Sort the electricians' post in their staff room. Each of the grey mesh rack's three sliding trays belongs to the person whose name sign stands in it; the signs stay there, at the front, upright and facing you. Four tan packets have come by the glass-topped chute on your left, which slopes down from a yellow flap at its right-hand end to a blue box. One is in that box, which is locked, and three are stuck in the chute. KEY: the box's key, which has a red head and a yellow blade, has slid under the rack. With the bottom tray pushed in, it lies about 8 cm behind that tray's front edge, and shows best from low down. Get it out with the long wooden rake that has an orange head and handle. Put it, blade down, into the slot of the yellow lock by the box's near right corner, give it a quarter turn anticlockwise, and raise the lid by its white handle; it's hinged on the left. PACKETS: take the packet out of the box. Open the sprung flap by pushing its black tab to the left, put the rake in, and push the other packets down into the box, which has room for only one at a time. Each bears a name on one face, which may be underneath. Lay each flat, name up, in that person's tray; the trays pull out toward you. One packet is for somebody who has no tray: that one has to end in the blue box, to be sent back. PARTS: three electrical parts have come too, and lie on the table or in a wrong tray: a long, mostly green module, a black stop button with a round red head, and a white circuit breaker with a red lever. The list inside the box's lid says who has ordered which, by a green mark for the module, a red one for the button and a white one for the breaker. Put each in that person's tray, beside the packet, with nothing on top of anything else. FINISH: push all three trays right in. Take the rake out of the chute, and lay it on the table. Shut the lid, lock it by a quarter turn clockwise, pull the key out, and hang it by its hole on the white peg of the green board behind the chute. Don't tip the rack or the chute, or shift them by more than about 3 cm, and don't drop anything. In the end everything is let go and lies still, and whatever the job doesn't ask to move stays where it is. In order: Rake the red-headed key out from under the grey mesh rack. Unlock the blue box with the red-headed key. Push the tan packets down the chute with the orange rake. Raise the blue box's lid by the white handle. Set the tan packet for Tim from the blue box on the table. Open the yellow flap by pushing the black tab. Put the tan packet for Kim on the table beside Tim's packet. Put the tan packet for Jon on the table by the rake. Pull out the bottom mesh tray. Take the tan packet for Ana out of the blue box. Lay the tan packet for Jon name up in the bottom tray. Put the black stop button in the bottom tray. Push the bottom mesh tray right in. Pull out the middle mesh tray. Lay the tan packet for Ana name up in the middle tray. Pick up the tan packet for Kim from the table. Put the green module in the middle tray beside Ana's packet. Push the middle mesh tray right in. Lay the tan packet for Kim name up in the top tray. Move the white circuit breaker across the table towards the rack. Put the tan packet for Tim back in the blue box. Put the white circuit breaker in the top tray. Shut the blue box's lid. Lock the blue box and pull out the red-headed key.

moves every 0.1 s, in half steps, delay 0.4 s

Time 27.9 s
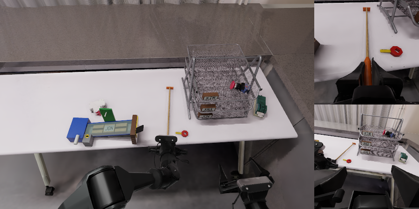C555 R563657304489523597598487514100 L511693339505557582600500494016

L502480508
L505482504
L507482503
L507484503
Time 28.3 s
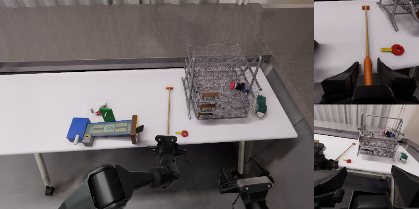C555 R563657304489523597598487514100 L511695340506558581600501492040

L504484502
L505484501
L504486502
L504486502
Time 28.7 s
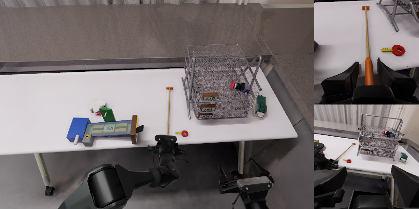C555 R563657304489523597598487514100 L511695340506558582600501492040

L502488503
L502492503
L500494504
L499496503
L501496502
